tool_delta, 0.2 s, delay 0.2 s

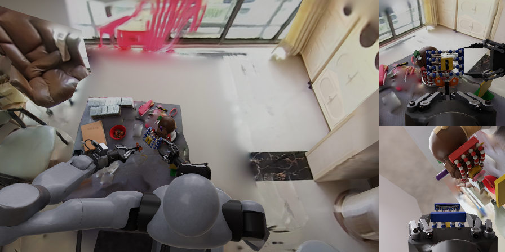R -144 1048 522, -70 -1 72, -42 82 -39, 71. L -261 1019 481, 57 61 56, 70 1 -72, 7. Camera 1291, 1 86 52, 100 -1 0

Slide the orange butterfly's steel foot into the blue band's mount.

R499500498500501503484 L510504519500502499493
